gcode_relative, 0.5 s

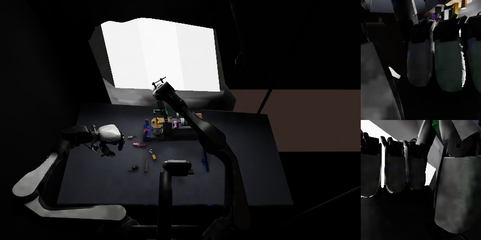R 568 71 242, -25 25 -94, -97 -10 23, 9, tips 30 90 67, 32 55 71, 19 75 5, 35 73 -7, 50 72 -24. L 345 287 175, -49 -51 -71, 72 -70 0, 22, tips 38 -102 66, 38 -54 68, 19 -76 8, 34 -73 -5, 46 -74 -24. Camera -130 -3 1137, 57 -1 -82, 0 -100 2

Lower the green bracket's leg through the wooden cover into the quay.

T1 G91 G1 X-0.1 Y-0.3 Z-9.8 A0.0 B0.0 C0.0 S0.0
T2 G91 G1 X0.0 Y0.0 Z0.0 A0.0 B0.0 C0.0 S28.7
